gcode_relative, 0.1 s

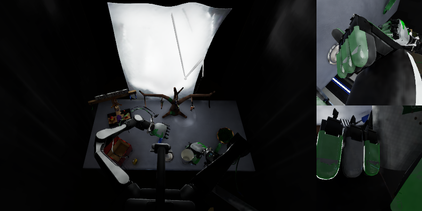R 242 -185 60, -31 85 -42, -95 -29 13, 67, tips 37 118 70, 41 24 77, 23 75 5, 37 73 -8, 46 76 -27. L 404 6 64, -7 -8 -99, -31 -94 10, 49, tips 19 -109 83, 21 -34 86, 17 -74 18, 35 -74 8, 51 -73 -3. Camera -157 2 1291, 56 2 -83, 4 -100 0

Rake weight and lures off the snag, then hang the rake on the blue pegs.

T1 G91 G1 X0.0 Y0.0 Z0.0 A0.0 B0.0 C0.0 S24.0
T2 G91 G1 X0.7 Y0.5 Z0.3 A0.1 B0.0 C0.1 S45.8
